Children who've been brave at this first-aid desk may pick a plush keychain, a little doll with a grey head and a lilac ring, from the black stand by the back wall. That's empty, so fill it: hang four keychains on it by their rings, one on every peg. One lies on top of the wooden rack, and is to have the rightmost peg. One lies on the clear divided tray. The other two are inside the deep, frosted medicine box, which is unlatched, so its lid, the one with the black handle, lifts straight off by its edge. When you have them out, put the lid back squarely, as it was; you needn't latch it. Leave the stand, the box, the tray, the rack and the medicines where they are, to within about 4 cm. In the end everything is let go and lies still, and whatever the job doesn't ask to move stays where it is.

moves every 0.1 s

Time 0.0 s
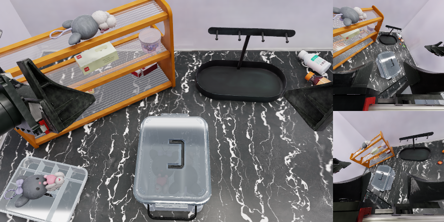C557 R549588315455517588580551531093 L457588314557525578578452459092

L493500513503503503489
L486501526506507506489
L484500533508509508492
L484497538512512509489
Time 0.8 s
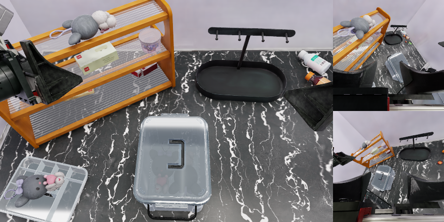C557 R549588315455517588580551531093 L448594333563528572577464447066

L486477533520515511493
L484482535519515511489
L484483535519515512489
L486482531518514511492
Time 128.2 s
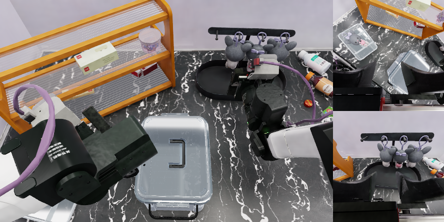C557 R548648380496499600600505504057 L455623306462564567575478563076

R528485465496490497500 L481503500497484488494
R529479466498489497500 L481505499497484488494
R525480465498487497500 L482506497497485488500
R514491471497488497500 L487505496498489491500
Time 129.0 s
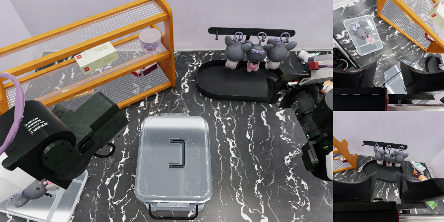C557 R565634365482498598598502518057 L445627307455573552552475581071

R513497469495488497500 L490510495498488491495
R511501468493487497500 L489512495498487491495
R517502462492486498500 L485515495497485490500
R514503469493489498500 L489511496498488491500
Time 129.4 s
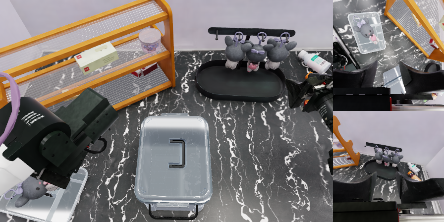C557 R572627358475497597597499525057 L441630307453577543540476588067

R501509477493491499500 L488514496498485490500
R489519485492492500500 L486517496498482488500
R488524489491494501500 L481522495497478486495
R492521491492496501500 L480523495496476485495
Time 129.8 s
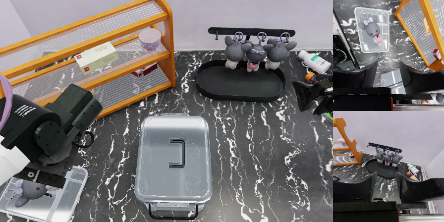C557 R575625355469496595595498531057 L435635307452582531523478595065

R494520491493498501500 L482523496497476484494
R494519492493498501500 L484523496497477484500
R495519492493499501500 L485524496497478485495
R495518492493499501500 L488522497497481487500
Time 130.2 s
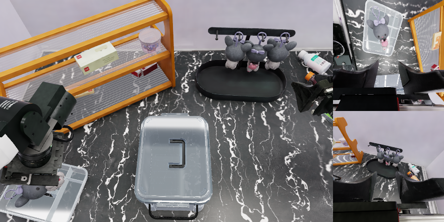C557 R574625355468497595595498532057 L426642307457589514493482598058

R496518492493499501500 L493519499498485489500
R496518492494499501500 L496518500498489491500
R496517493494499501500 L498517500499493493500
R495517493494499501500 L499515499499494494500
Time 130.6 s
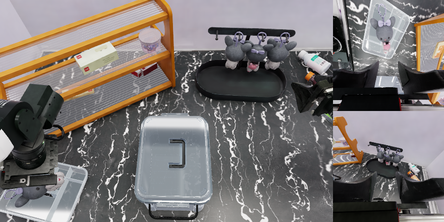C557 R574625355468497595595498532057 L424647307462592507481485597057

R495517493494499501500 L499513499499496495500
R495517493494499501500 L499512500499496496500
R496517493494499501500 L498512500499497496500
R496517493494499501500 L498513499499497497500
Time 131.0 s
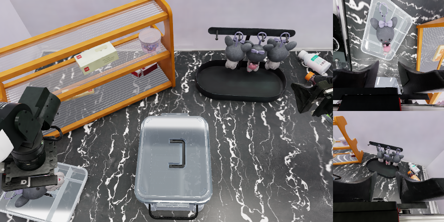C557 R574626354468498595595499532057 L422649307463593505477486596057

R496515493495499501500 L499510498499498497500
R496512494495499500500 L501507498499499497500
R496511494496499500500 L502505499
R496510495496499500500 L502504498
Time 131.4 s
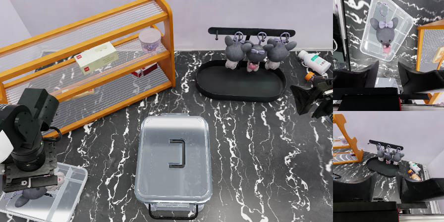C557 R574627354468499595595499532057 L422650307464593505476485596057

R496509495496499500500 L502504498
R496509495496499500500 L502504497
R496509495496499500500 L502504497
R496508495497499500500 L502504497
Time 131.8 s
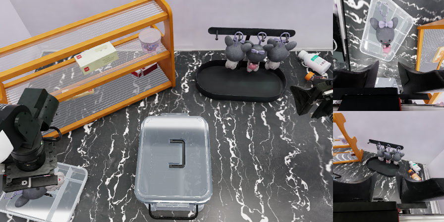C557 R574628354468500595595500532057 L422650307464593505476485596057

R496508495 L502504497
R496506495 L502504497
R496506495 L501504498
R497505496 L501503498
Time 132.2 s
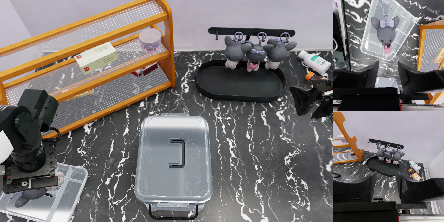C557 R574628354468501595595500532057 L422651307465594504475487596057

R496505496
R496505496
R497505496
R497505496
R497505496
R497505496
R497505496
R497504496
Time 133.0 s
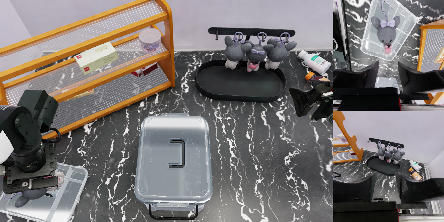C557 R574629353468501595595500532057 L422652307466594504475487596057

R497502497
R498500498
hold
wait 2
L494513499499499500500
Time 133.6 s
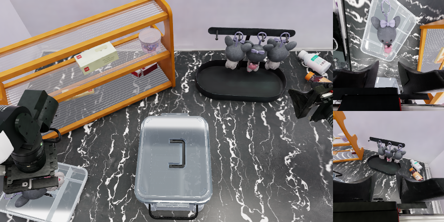C557 R573630353467502595595501532057 L422652307466594504476487596057

L490523498
L488527498
L490524502500500500500
L492519506
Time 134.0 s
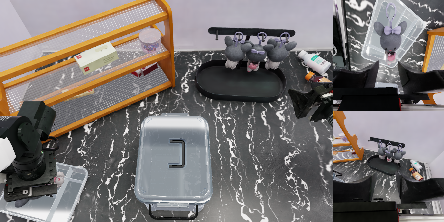C557 R573630353467502595595500533057 L419660304466594500474491596057

L494514507
L494512506501500500500
L495510506
L495510505
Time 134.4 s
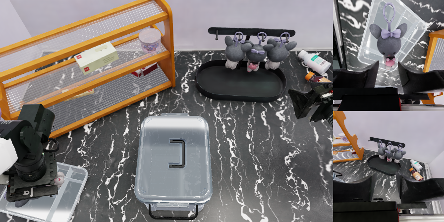C557 R573630353467502595595500533057 L417664305466594500474490596057

L497508503
L497507503
L497507503
L496508502500500500500
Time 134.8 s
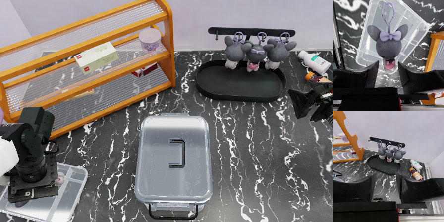C557 R573630353467502595595500533057 L416666305466594500474490596057

L496508502
L497505502
L498503502
L499501502
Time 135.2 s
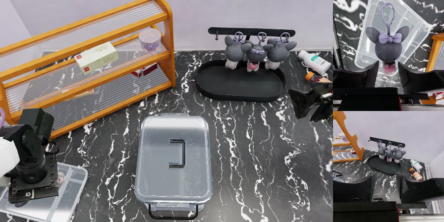C557 R573630353467502595595500533057 L416668305466594500474491596057

hold
hold
hold
L500500501500500500460
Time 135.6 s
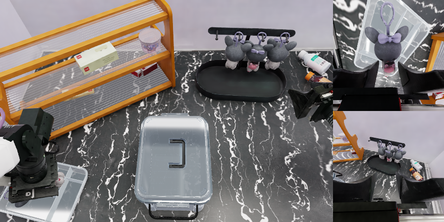C557 R573630353467502595595500533057 L416668306466594500474490596052

L500500500500500500460
L500500500500500500460
L500500500500500500466
L500500500500500500467
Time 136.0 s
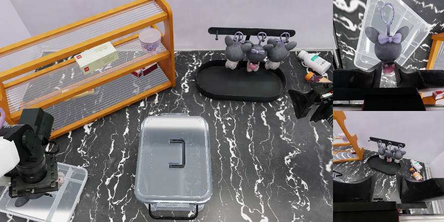C557 R573630353467502595595500533057 L416668306466594500474491596034

L500500500500500500467
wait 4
L503485501501500500490
L506470501503500500490
L510456503505501501490
L513444505507501501490
L521443508508504503490
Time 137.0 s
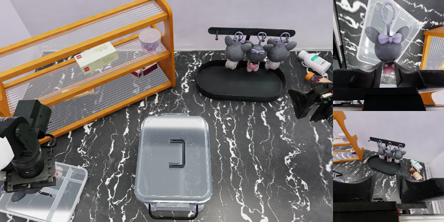C557 R573630353467502595595500533057 L418659307466594504476487596034

L526448507506507504490
L531458509505510507490
L531463511506512509490
L525470512505510509490
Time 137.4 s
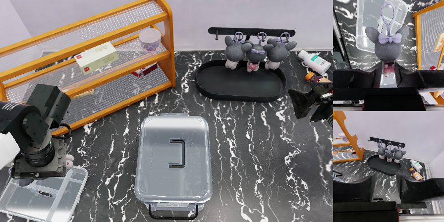C557 R573630353467502595595500533057 L428648310466593513488482598034

L524472515506511510490
L525472517506512511490
L523473517507512510490
L526471519508513510490
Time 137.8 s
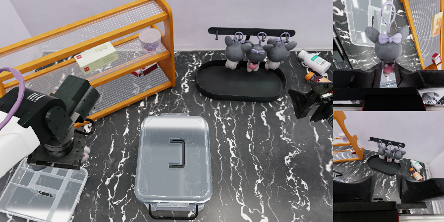C557 R573630353467502595595500533057 L439643313463590522505478597034

L525470519509513511490
L524471518508512510490
L527470519509514510490
L527469520509514510490
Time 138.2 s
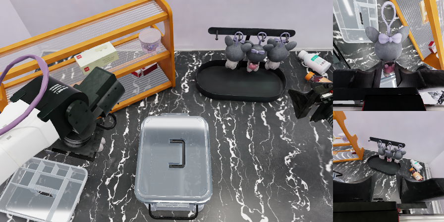C557 R573630353467502595595500533057 L449637318462586533522473594034

L524470519509514510490
L528469520509516511490
L528469519509516511490
L526470518508515511490
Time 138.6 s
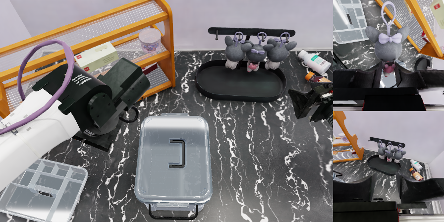C557 R573630353467502595595500533057 L460631323462582544538470588034

L527469519508516511490
L528468520509517511490
L526469518509516511490
L529469519509517511490
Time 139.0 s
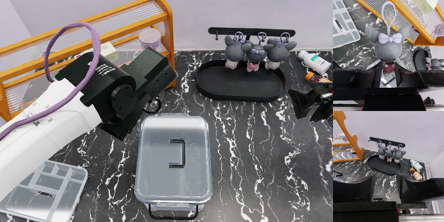C557 R573630353467502595595500533057 L470625327465577553553470579034

L530468519509518511490
L528469519509516510490
L530469519510518510490
L532468521511518510490
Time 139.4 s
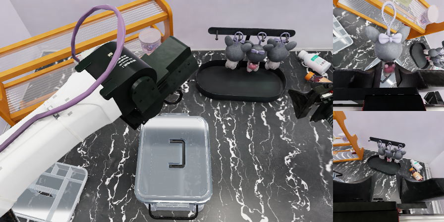C557 R573630353467502595595500533057 L478621331469573561566471569034

L530470520511517509490
L534472524512518509490
L536475525512519509490
L532477523511516507490
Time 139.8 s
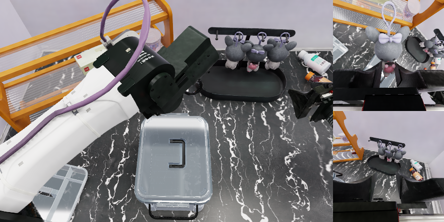C557 R573630353467502595595500533057 L488618336476568570581474553034

L536480526512517507490
L538483528513519507490
L534483524513516505490
L537488527514517505490
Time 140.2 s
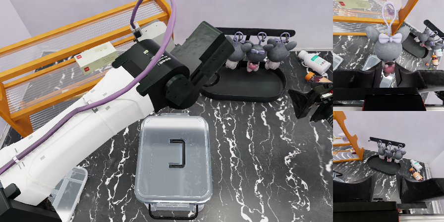C557 R573630353467502595595500533057 L497618342485563576590478536034

L538494528514517505490
L535498526512516505490
L537506527511516505490
L538509528511517504490
